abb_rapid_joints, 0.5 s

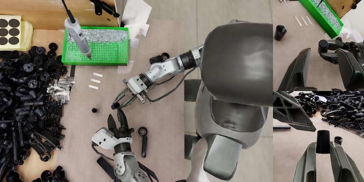R joints -20 -11 33 9 7 -12 23, 263 62 65, 53 84 -7, 85 -53 4, 16. L joints -22 78 -44 -15 -94 2 -25, 257 95 87, 50 -81 -31, -54 -57 61, 38. Camera 167 162 756, 7 -23 -97, -95 -30 0
T_ROB_R: MoveAbsJ [-19.8,-11.4,33.3,8.8,6.7,-12.0,23.1], vmax, fine, tool0;
T_ROB_R: g_MoveTo 15.6;
T_ROB_L: MoveAbsJ [-21.9,78.3,-44.2,-14.7,-93.7,2.3,-24.7], vmax, fine, tool0;
T_ROB_L: g_MoveTo 37.9;

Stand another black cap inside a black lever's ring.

T_ROB_R: g_MoveTo 0.0;
T_ROB_L: MoveAbsJ [-25.0,73.9,-45.7,-13.7,-92.4,4.5,-21.0], vmax, fine, tool0;
T_ROB_L: g_MoveTo 39.0;
